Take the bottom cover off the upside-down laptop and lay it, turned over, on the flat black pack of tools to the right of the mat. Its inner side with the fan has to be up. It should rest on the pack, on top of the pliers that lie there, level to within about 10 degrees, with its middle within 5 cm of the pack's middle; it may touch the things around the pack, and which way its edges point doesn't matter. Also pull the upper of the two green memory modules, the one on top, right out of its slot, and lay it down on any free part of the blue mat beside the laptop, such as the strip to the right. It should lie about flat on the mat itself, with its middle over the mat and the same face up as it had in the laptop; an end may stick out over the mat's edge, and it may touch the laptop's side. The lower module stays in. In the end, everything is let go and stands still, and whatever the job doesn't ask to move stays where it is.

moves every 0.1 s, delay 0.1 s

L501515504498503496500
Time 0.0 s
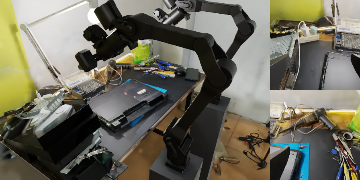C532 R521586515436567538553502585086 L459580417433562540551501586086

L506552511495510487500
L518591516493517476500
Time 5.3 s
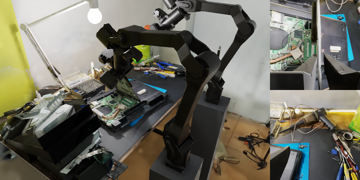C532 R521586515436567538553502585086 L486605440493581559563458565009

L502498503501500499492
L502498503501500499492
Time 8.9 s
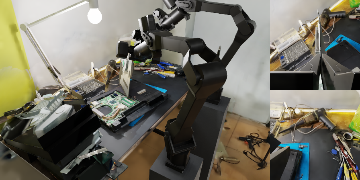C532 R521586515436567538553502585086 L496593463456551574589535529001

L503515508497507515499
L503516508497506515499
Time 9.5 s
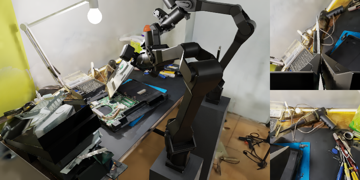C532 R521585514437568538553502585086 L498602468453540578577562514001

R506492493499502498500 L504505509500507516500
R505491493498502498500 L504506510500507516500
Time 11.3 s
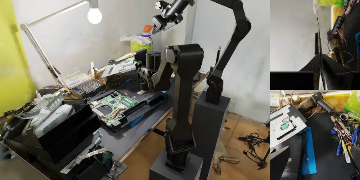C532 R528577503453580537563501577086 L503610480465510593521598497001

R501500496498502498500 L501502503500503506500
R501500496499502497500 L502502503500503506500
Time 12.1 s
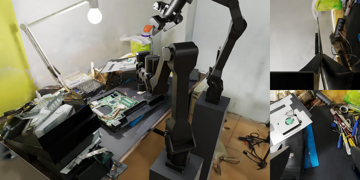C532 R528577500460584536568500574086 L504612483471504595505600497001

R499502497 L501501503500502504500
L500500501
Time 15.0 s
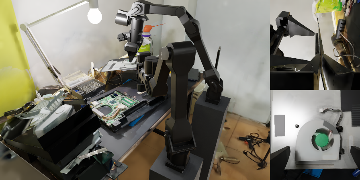C532 R496611499485599499520504598086 L505613483473504596502600497001

R498505499501500499494
R498504500
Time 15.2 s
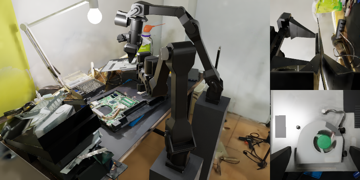C532 R495612498485599499519503598080 L505613483473504596502600497001

R499504500
R499503500
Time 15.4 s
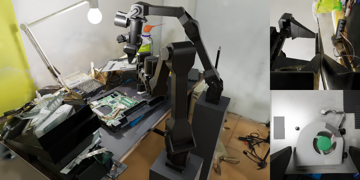C532 R495612498485599500520503598081 L505613483473504596502600497001

R499503499
R498503500
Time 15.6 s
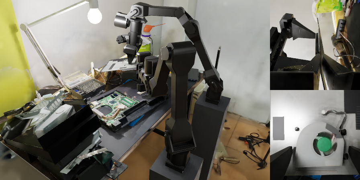C532 R495613498485599500520503598080 L505613483473504596502600497001

R498502500
R500501500501500500468
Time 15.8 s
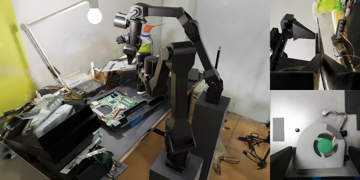C532 R495614498485599500520503598080 L505613483473504596502600497001

R500500500501500500468
R500501500500500500482
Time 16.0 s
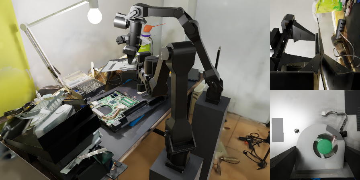C532 R494614498485599500519503598062 L505613483473504596502600497001

R500500501500500500487
R500501500500500500487
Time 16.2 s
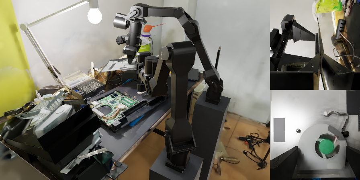C532 R494614498485599500520503598062 L505613483473504596502600497001

R500499501500500500487
hold
hold
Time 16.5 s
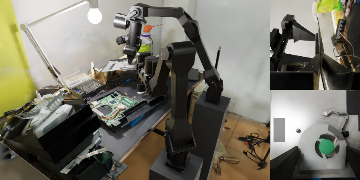C532 R494614498486599500520503598062 L505613483473504596501600497001

hold
hold
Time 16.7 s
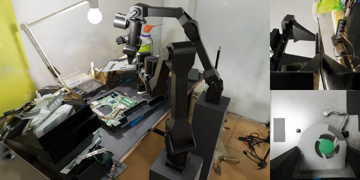C532 R495614498486599500520503598062 L505613483473504596501600497001

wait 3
L500499500500500500522
L500500500500500500522
L500500500500500500517
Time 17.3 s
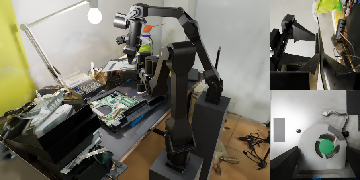C532 R495614499486599500520503598062 L505612483473503596501600497024

hold
hold
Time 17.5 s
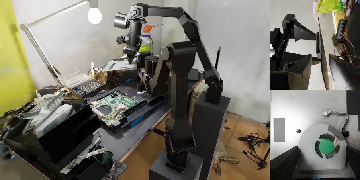C532 R495614499486599500520503598062 L505612483473503596501600497022

hold
hold
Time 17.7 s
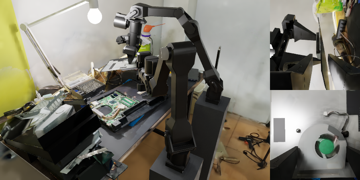C532 R495614499486599500520503598062 L505612483473503596501600497021

hold
L502500495500500500515
L503500491500500500515
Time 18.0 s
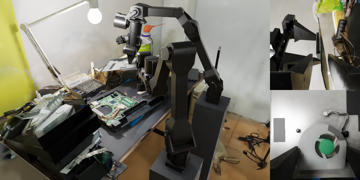C532 R495614499486599500520503598062 L505613483473503596501600497029

L504500488500500500521
L503500488500500500512
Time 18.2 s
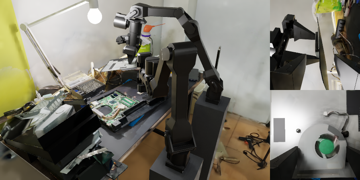C532 R495614499486599500520503598062 L505612481473504596501600497040

L503500489500500500522
L503499490500500500512
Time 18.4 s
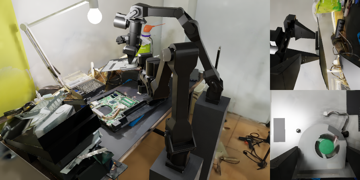C532 R495614499486599500520503598062 L506612479473504596501600497054

L503499493500500500507
L503492491500500501510
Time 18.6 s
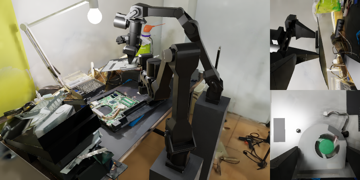C532 R495614499486599500520503598062 L507612477473503596501600497064

L504486487500500500513
L504482486500500500506
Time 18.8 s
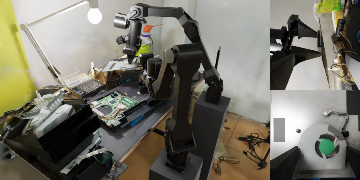C532 R495614499486599500520503598062 L507609474473503596501600497079

L504483487
L503490492
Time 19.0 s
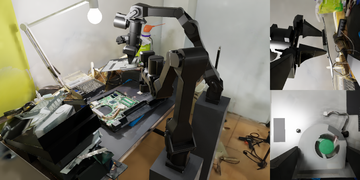C532 R495614499486599500520503598062 L508607472473503596501600497075

L501497497
hold
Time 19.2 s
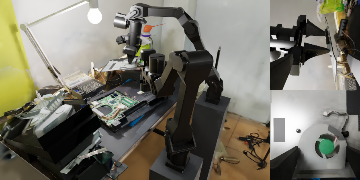C532 R495614499486599500520503598062 L508605471473504596501600497075

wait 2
R501500502501502500490
R504502506501506499490
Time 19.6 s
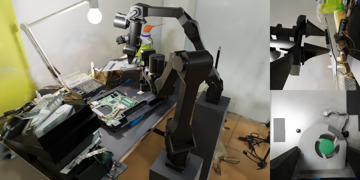C532 R495614499486599500520503598062 L508605471473504596501600497075

R509502515501512499490
R514502523501518499490
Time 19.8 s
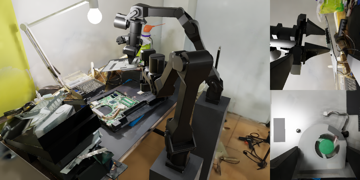C532 R496614500486599502525502597062 L508605471473504596501600497075

R520503529502524499490
R525504533503529499490
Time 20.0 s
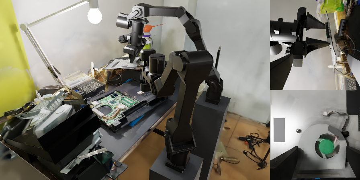C532 R499615505488599504538500593062 L508605471473503596501600497075

R529504536503533499490
R533505537503536499490
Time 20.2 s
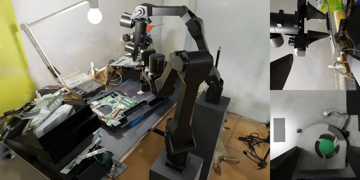C532 R504615512490599509556498583062 L508605471473503596501600497075

R538505538504538500490
R542505537505540500490
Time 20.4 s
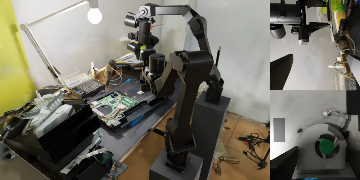C532 R513617521495599515579495561062 L508605471473503596501600497075

R545505535506540500490
R546505532506540501490
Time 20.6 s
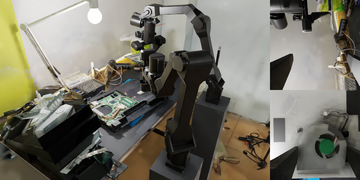C532 R522618529501598520593492536062 L508605471473503596501600497075

R548505529507540502490
R547505525507539502490
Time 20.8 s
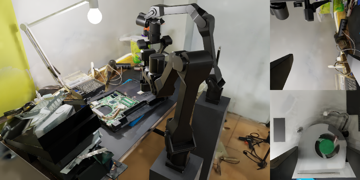C532 R532619535506597524599492508062 L508605471473503596501600497075

R546505520507537501490
R543505516507533501490
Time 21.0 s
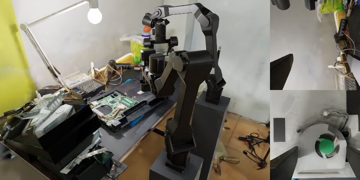C532 R539619538510596526599493488062 L508605471473503596501600497075

R539504513507529501490
R534504510506526501490
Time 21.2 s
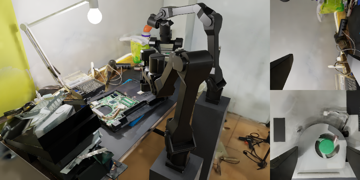C532 R549620542517594528592494462062 L508605471473503596501600497075

R528503507505521501490
R521502504504515501490
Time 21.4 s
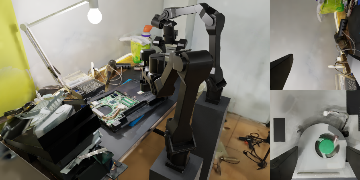C532 R555621543522593528585497447062 L508605471473503596501600497075

R512501502503509500490
R505500501501504500490
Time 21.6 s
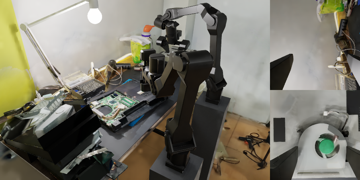C532 R558621543523593529581498442062 L508605471473503596501600497075

hold
hold
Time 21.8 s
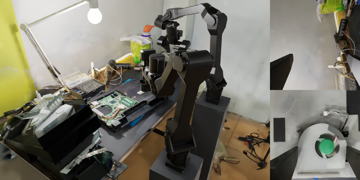C532 R558621544523593529581498441061 L508605471473503596501600497075

hold
hold
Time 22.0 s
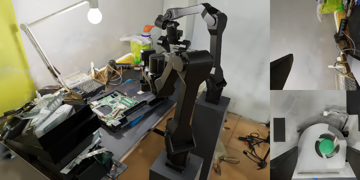C532 R558621544523593529581498441061 L508605471473503596501600497075

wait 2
R496503502 L499504498496500496500
R493506505 L496508496492499493500
R491507505 L495510496489499491500
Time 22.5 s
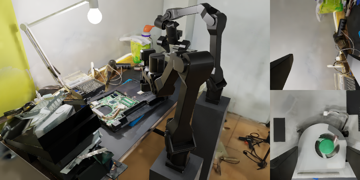C532 R558622544523593529581498441061 L508606470472507596504600494075

R492507505 L494511496489499491500
R491507505 L495510495489499491500
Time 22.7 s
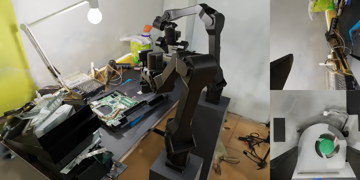C532 R555624545523593529581498441061 L506609469472519594512598484075

R492507506 L495510495490499491500
R492507506 L494510495490498491500
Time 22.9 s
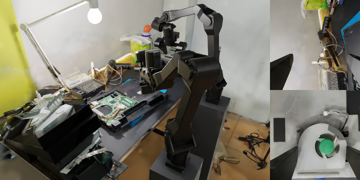C532 R554625546523593529581498441061 L505611468472528592518596477075

R492508505 L494510495489498492500
R492508505 L494509495489499492500
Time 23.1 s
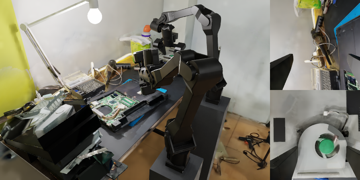C532 R553626547523593529581498441061 L505612467473534590523593472075

R492508505 L495510495489499491500
R492507505501500499490 L495510495490499491500
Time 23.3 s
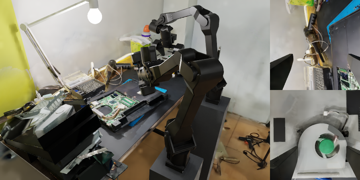C532 R551628548523593529581498441061 L504614466474542587528589465075

R493508505 L495510495489498491500
R493508505 L496510495489499491500
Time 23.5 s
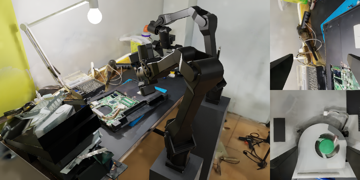C532 R549630549524592529581497442061 L502616464477552582535583458075

R493508505 L495510495489499491500
R494509505 L496510495490499491500
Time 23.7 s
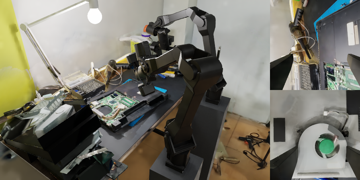C532 R548632550524592529581497441061 L502618463480559578541578452075

R494510504 L495510495489498491500
R494510504 L495511495489498491500
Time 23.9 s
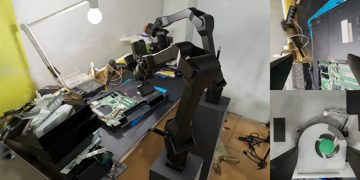C532 R547633551524592529581497441061 L501620462481564574545573448075

R494509504 L495510495489499491500
R495510504 L495510495490499491500
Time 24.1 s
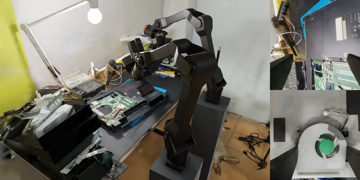C532 R545636551524592529581497441061 L500622461485571569550566444075

R496510503 L495510495489499491500
R497511503 L495510495489498491500
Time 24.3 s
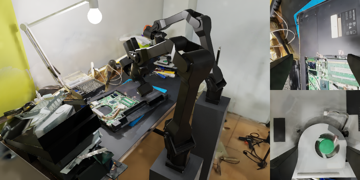C532 R545638552524592529581497441061 L499624460489576564554558440075

R498512502 L495510495489498491500
R498511501 L495510494489499491500
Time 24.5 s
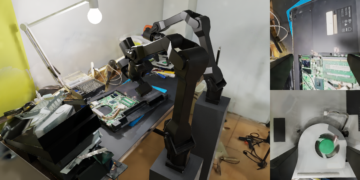C532 R544640552524592529581497441061 L498626459494583556560548435075

R499510501 L495509494490499491500
R500506501 L495509494490498491500
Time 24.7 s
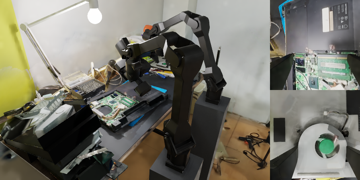C532 R544642552524592529581497441061 L497627458498586551563541434075

R501502500 L496510495489499491500
R501501500500501500519 L496511495489499491500
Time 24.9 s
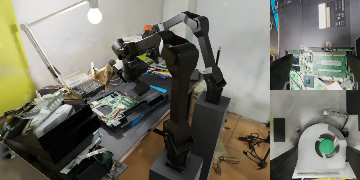C532 R543643553524592529581497441061 L496630456504590543566530431075

R501500500500501500519 L495510495489499491500
R501500500500500500515 L495510494489499492500
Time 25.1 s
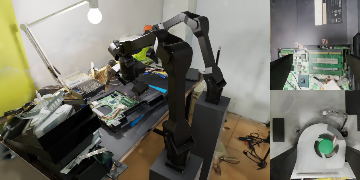C532 R543643552524592529581498441083 L495632455510593536568520430075

L495509494489498492500
R500498500 L496509495489498491500
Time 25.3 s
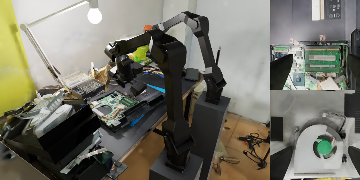C532 R543643552524592530581498441079 L494633454513594531570513429075

R500496500 L495510495489499491500
R500491500 L497506497494500494500
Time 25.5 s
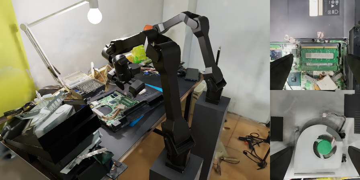C532 R543643552524592529581498441079 L494635453519595524571504430075

R500486500 L499502499
R500484500
